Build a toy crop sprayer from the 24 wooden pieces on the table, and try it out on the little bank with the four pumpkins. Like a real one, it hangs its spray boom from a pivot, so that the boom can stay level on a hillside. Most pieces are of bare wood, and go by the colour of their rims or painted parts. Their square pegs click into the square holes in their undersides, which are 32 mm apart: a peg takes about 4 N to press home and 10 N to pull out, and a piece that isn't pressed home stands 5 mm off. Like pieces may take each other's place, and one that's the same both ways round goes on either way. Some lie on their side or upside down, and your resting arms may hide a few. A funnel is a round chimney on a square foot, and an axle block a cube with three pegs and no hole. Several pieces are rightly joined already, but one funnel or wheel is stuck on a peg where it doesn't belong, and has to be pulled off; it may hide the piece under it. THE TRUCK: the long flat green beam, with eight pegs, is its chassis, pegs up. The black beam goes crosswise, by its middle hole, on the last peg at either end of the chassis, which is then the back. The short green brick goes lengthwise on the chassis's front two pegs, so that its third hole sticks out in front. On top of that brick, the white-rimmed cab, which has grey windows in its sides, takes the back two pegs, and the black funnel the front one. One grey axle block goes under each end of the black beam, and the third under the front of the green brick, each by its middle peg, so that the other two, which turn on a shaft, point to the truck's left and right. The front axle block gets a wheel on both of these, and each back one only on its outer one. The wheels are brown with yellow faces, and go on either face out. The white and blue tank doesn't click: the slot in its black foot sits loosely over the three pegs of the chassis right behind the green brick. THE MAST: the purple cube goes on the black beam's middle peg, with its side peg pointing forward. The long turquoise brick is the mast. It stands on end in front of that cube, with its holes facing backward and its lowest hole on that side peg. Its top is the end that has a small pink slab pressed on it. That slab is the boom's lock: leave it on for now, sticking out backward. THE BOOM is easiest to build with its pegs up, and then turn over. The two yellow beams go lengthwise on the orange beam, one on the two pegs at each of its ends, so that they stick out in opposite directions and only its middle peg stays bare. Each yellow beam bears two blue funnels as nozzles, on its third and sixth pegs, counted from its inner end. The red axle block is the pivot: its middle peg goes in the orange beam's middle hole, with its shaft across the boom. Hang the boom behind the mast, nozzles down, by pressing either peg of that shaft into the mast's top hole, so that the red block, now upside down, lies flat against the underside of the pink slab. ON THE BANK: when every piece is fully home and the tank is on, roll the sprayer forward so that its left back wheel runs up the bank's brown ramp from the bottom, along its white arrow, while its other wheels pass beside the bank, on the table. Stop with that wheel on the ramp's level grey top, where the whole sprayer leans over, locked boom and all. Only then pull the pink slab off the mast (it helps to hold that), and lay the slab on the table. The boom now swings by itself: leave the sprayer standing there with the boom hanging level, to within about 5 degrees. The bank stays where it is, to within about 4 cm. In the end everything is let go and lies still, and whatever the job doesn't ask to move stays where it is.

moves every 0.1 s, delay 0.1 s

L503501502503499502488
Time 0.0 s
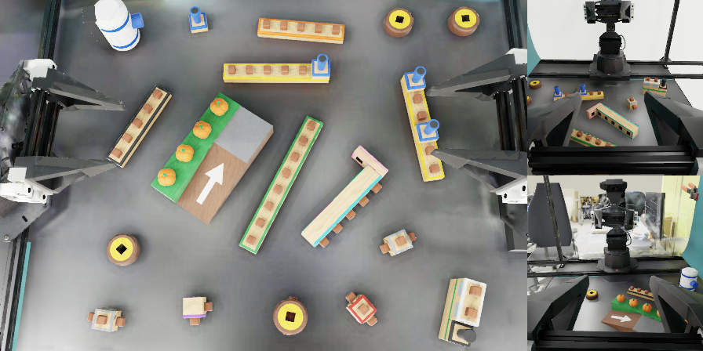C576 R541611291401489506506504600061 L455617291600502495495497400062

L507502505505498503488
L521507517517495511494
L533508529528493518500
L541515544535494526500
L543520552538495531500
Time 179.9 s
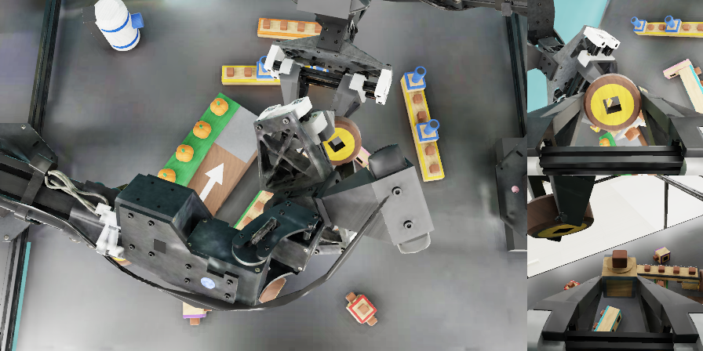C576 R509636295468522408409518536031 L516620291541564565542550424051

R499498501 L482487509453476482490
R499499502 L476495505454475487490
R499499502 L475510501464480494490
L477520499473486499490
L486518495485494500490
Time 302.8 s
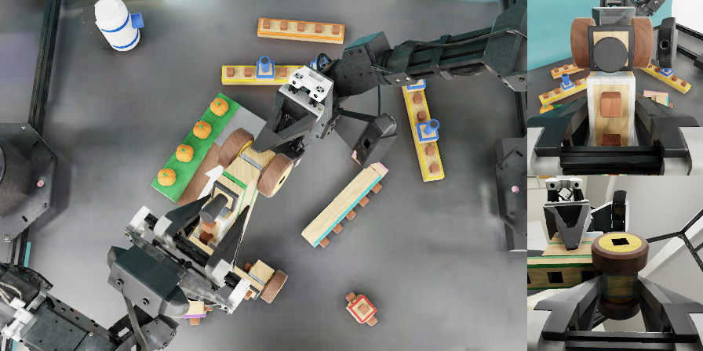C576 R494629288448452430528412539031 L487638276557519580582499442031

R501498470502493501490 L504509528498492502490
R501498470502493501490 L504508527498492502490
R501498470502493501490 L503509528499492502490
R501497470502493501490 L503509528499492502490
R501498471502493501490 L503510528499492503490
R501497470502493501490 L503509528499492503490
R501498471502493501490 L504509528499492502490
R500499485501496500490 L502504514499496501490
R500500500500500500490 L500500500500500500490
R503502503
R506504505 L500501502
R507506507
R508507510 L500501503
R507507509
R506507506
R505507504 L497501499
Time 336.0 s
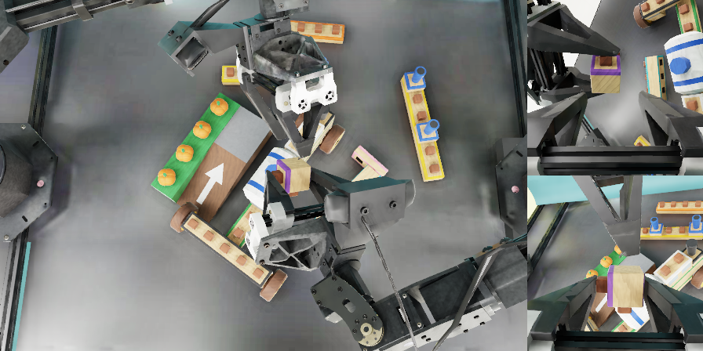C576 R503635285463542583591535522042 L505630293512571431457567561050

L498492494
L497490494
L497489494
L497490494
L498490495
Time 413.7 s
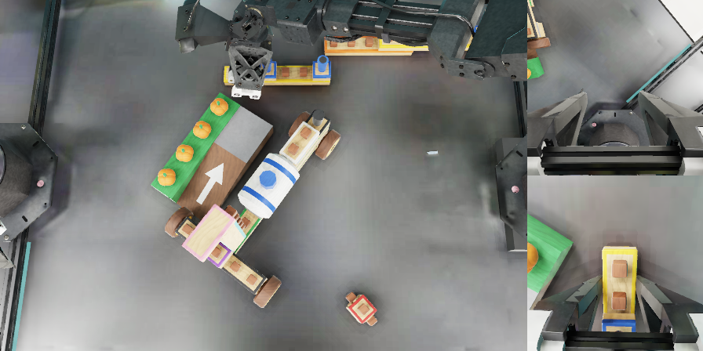C576 R485690346477597499504502600031 L420624253514598486427500431049

R516424504504503507490
R526420504504503508490
R532423510503510508490
R535429515502516508490
R534450515496530505490
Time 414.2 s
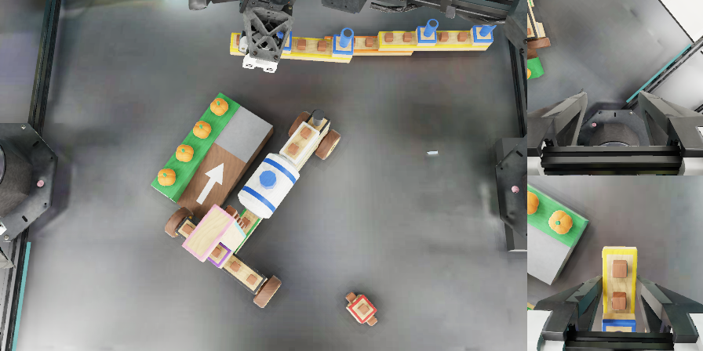C576 R492662346468595505511498599031 L420624253514598486427500431050

R532467513490541503490
R529482510486548500490
R529489510485552499490
R529492511486554499490
R528494511487554498490
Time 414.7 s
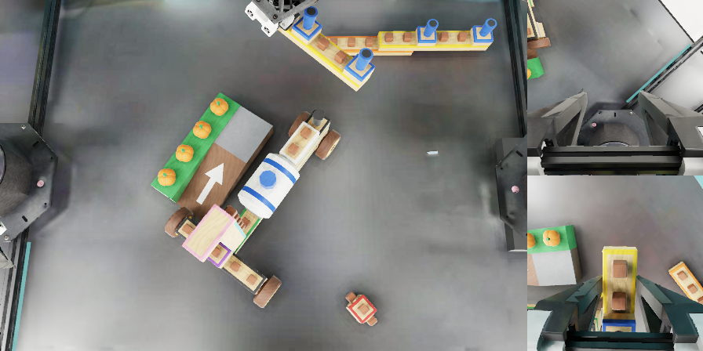C576 R503652349472596509573515567031 L420624253514598486427500431050

R528494511489554498490
R528495510490554498490
R529496510491554498490
R530496511492555498490
R529496510494555498490
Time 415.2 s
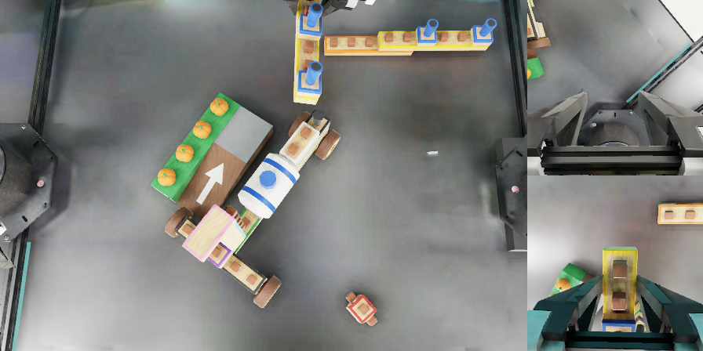C576 R513651352484598510597517483031 L420624253514598486427500431050

R529498509495555497490
R530499509496555497490
R530500509497555496490
R529504508499554495490
R529506508500553494490
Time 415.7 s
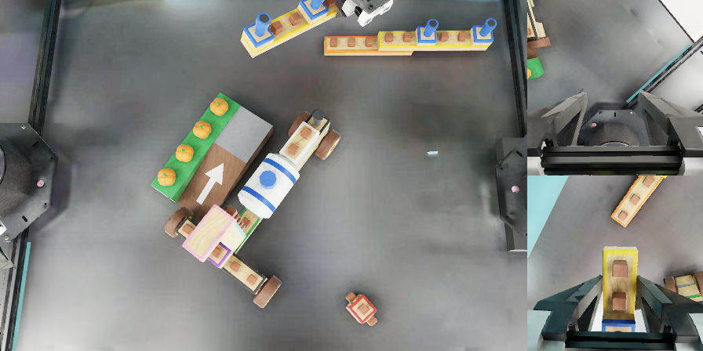C576 R523652354498599510547510412031 L420624253514598486427500431050

R525524510499541490490
R521540511496530487490
R514560511494517486490
R507569511493508486490
R503560510495502490490
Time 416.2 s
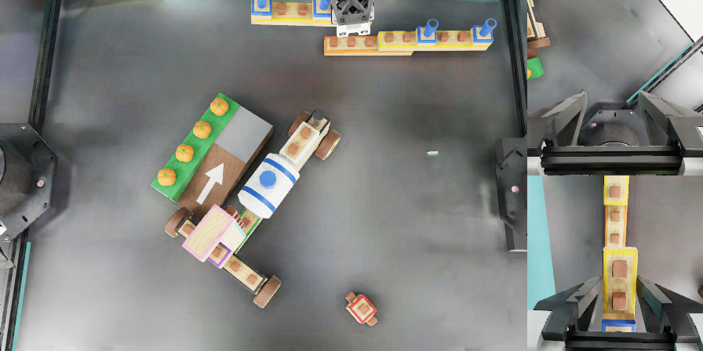C576 R530667357517599502498503400031 L420624253514598486427500431050

R502548508497501494490
R502528507499501497490
R503515505
R505505505
R504501505
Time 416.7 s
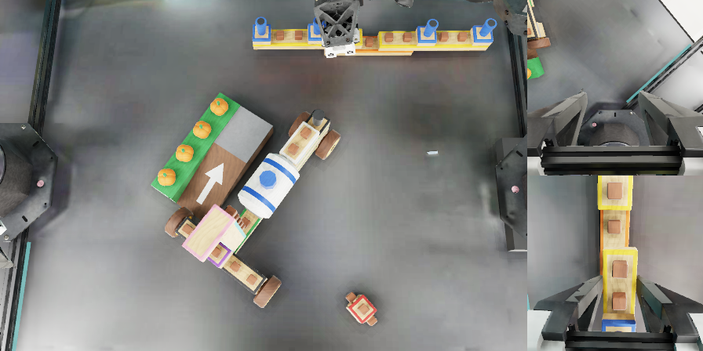C576 R530683358523597498498498400031 L420624253514598486427500431050

R505501505
R504501505
R504500505
R505500505
R504499504
R503499502
hold
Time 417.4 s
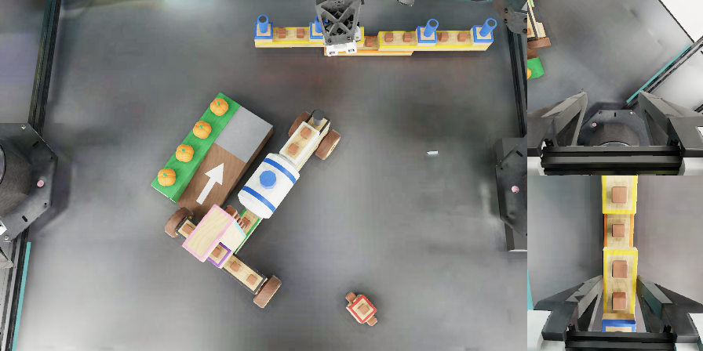C576 R531684359524597498497499400031 L420624253514598486427500431050

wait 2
R499501500500500501490
R498501501501500501490
R497502501
R497503500
R498503499
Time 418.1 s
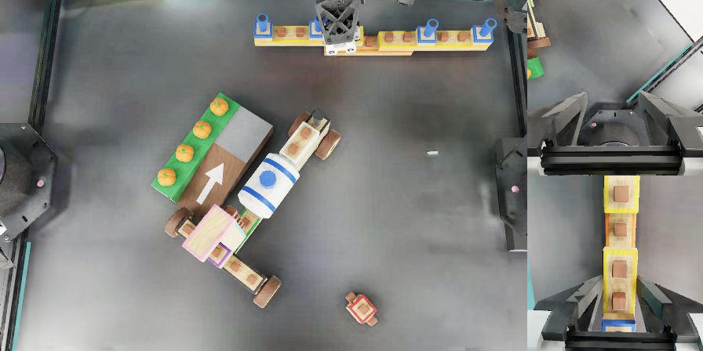C576 R530684360523597499497499400031 L420624253514598486427500431050

R498502500
R499502500
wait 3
R499500499500500501490
R500501498
R500501498
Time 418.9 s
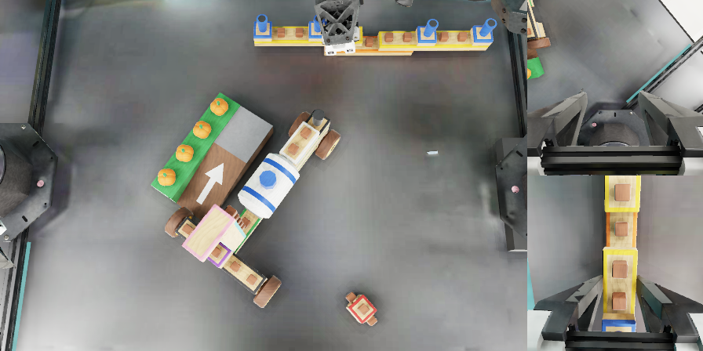C576 R530685360523597499497500400031 L420624253514598486427500431050

R501501497
R502503497
R501502498
R501503498499499500490
R501503498
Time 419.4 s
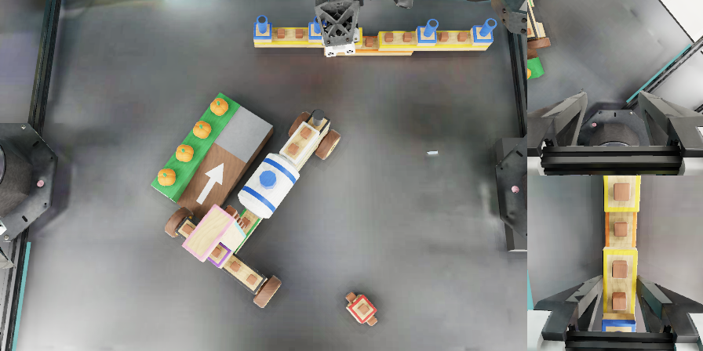C576 R530685360522597499497500400031 L420624253514598486427500431050

R502504498
R503506497498500498490
R503505498
R502503498
hold
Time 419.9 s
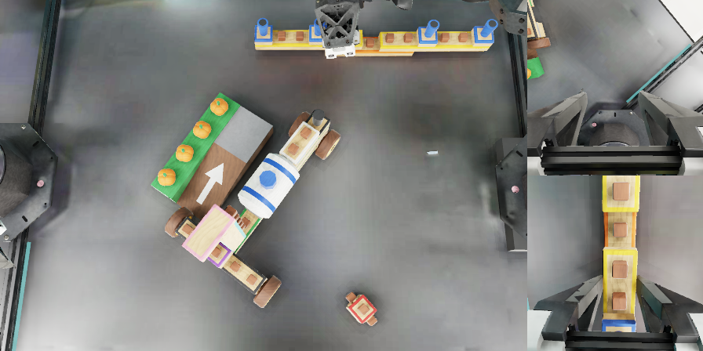C576 R530686359523597498496499400031 L420624253514598486427500431050

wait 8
R500503500
R501507498
R502508498501499499490
R503511497
R504513496
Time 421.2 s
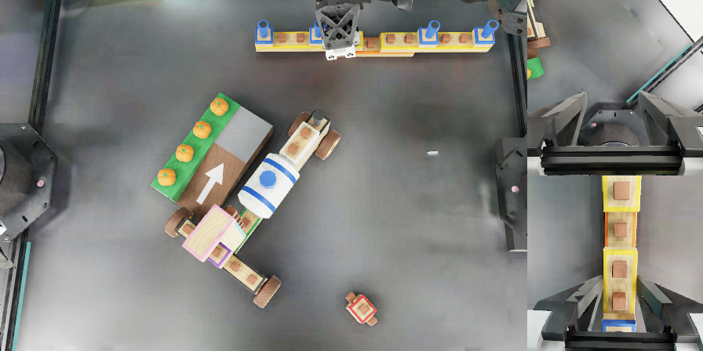C576 R531687359524597498497499400031 L420624253514598486427500431050

R505515495499500498490
R506513496
R506515495
R506517494500500497490
R506518493500500496490
R507517494498500495490
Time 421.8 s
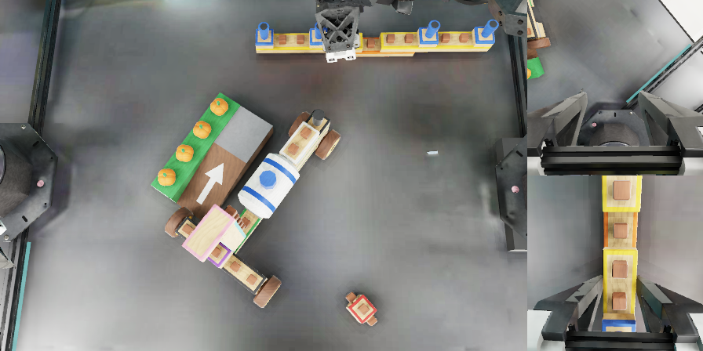C576 R531688359523597499498500400031 L420624253514598486427500431050

R506517494494500494490
R507518494494500497490
R508518494495500501490
R506517494497500500490
R507516494499500497490
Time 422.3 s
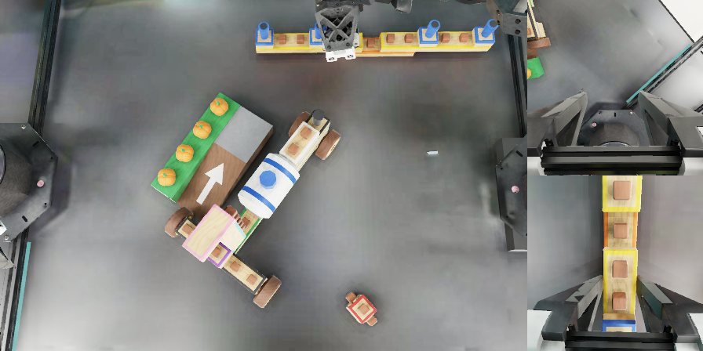C576 R531688359523597498497498400031 L420624253514598486427500431050

R507516494499500496490
R506516494498500497490
R507517494498500497490
R507517494498500497490
R507516494498500497490
R507517495498500497490
R507517494498500496490
R507517494498500496490
R503509497499500499490
R500500500500500501490
R499495500501500501490
R498492500501500502490
R498492500
R498493500
R498492500
R498493500
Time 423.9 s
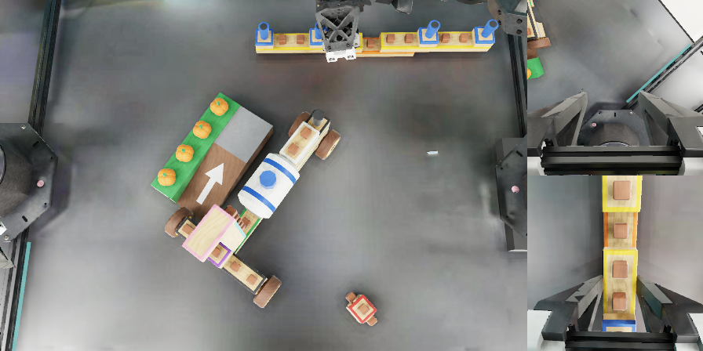C576 R530688359523597498497499400031 L420624253514598486427500431050

R499494500
R501497500
hold
hold
hold
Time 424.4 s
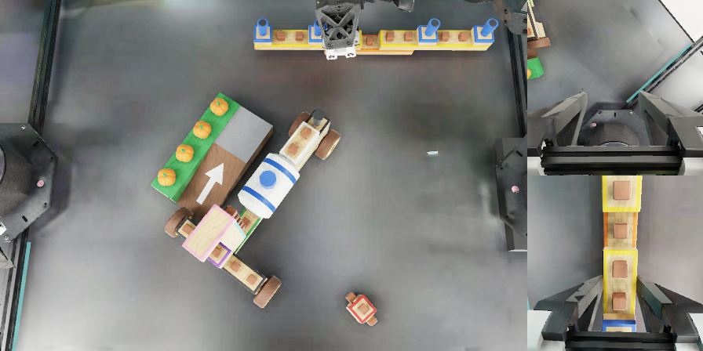C576 R530686359521598499498500400031 L420624253514598486427500431050

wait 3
R501505500
R502508499500500498490
R502507499499500498516
R502506499499500498516
R500506499499500499513
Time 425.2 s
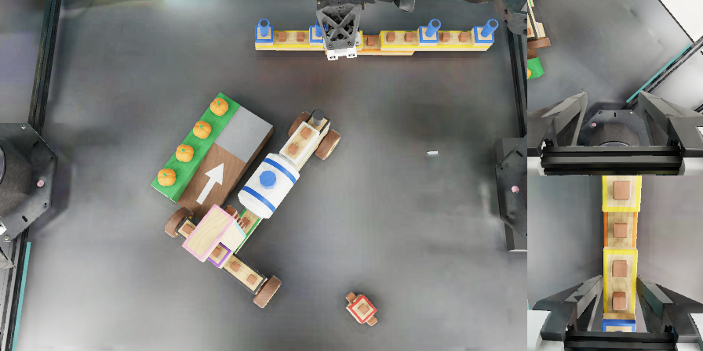C576 R531687359522598499498500400038 L420624253514598486427500431050

R500506499
R500506500
R500506499
R500506499
R500503499
R498499499
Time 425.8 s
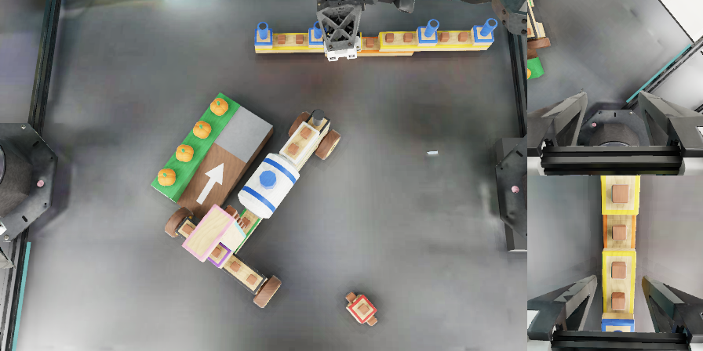C576 R531687359522597499498499400045 L420624253514598486427500431050

R499490500500500501500
R499480501500500503500
R511477503500500510505
R524477505500501517505
R532489506501502518500
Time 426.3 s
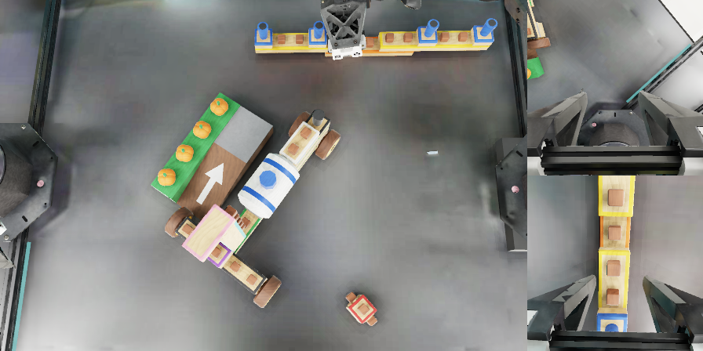C576 R532684358517599498500498400048 L420624253514598486427500431050

R533500505502504516500
R520506501502503510500
R509505500501502505500
R503502499
hold
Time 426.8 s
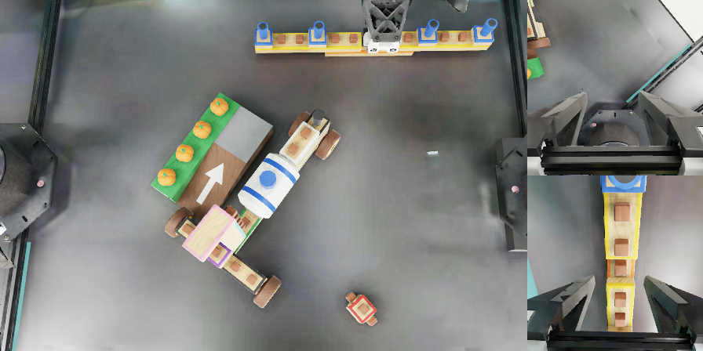C576 R542684359500600499498499400050 L420624253514598486427500431050

hold
hold
R501498501
hold
hold
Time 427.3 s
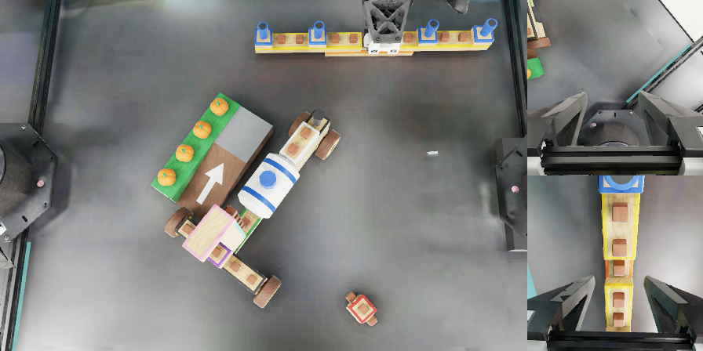C576 R542684359500600499498499400050 L420624253514598486427500431050

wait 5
R500503500
R499504500
R500513500
R500522499499500501500
R500527499
R501527499
